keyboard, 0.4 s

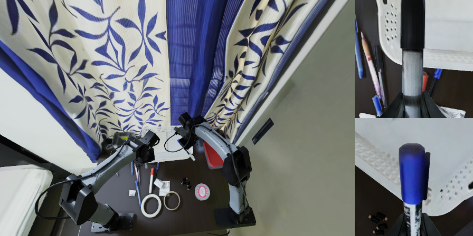R 48 757 390, -19 98 -1, 72 15 68, 15. L -177 764 320, -7 97 22, 98 3 19, 17. Camera 901, 0 78 63, 100 0 0

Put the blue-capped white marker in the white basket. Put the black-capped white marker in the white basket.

R> a39 f25 w64 i1 e8 j3 x15 L> d15 f42 w87 i1 e2 x17
